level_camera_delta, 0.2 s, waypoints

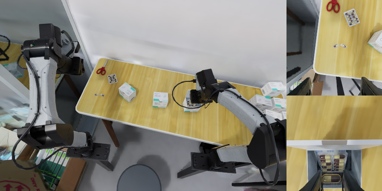R 292 749 425, -2 92 38, 100 0 4, 25. L -276 560 453, 5 90 44, 100 -2 -8, 56. Camera 862, 2 86 51, 100 -2 0

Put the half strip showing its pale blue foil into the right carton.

R501524500500500500497 L500500500500500500501
